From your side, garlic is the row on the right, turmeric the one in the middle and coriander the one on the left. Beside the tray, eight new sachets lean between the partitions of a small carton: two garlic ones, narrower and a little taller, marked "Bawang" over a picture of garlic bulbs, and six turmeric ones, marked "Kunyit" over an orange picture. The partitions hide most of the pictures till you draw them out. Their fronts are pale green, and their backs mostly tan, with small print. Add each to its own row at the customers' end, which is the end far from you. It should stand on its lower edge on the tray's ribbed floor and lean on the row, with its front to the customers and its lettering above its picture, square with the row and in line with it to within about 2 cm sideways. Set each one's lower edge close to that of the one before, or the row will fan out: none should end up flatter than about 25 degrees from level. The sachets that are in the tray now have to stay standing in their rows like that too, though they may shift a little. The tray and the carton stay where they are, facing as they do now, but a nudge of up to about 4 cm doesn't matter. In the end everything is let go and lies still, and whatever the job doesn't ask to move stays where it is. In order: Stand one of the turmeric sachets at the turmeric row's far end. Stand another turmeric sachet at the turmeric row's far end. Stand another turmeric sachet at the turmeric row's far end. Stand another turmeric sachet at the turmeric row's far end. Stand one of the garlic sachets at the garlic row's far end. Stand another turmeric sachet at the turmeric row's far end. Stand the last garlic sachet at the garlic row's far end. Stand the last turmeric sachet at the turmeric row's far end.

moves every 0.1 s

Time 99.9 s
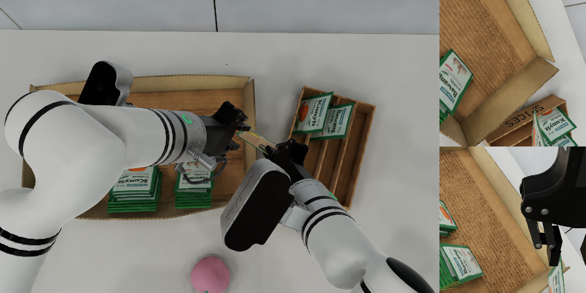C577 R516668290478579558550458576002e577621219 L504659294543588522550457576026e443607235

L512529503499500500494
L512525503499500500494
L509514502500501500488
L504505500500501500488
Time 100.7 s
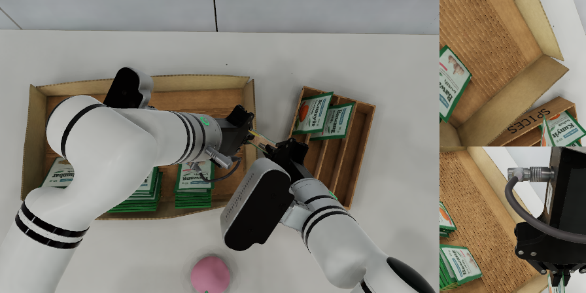C577 R515668291478578558550458576002e577620219 L508667295542588521550458576002e447609234

hold
L501501498
L501501498
L501501498499500499504
L501501498
L501501499
L502501499
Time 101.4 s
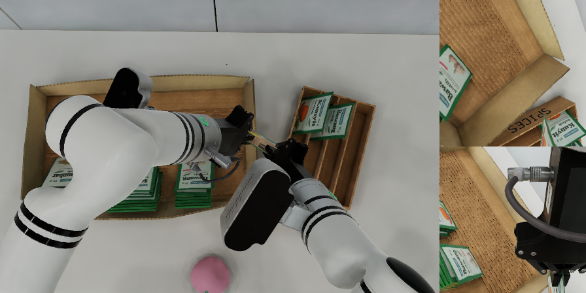C577 R516668291478579558550458576002e577620219 L508668295543588521549458576002e447609234

hold
hold
R500499500500500500515
R500499500500500500515
R499498500500500500511
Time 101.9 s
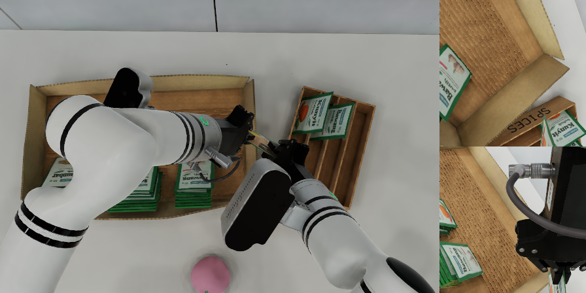C577 R516668290479579558550458576015e577620219 L508668295543588521549458576002e447609234

R499497500
R501486492
R504476484
R521485488498511510507 L487500496503505503500
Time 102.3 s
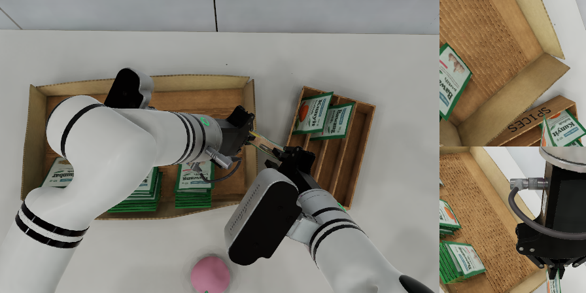C577 R518663286478579558553460575017e578621217 L508667295543588521551457575002e446609234

R538498494496523518507 L474499492506510507500e476507496
R544512499493530522500 L462501490513522516500e472504497
R541516506492533524500 L456504489518532524500
R530518504492532527500 L464501492518536526500
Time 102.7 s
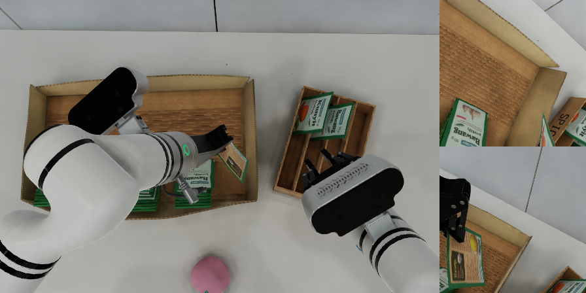C577 R534666286478576561589490545023e583628203 L495667291530592527583461539002e437610233

R528518503492532527500 L466501493516536527500
R527519504491531527500 L469499495514537528500
R526519505491531528500 L469500495512537529500
R524525510492531528500 L471499496509537530500
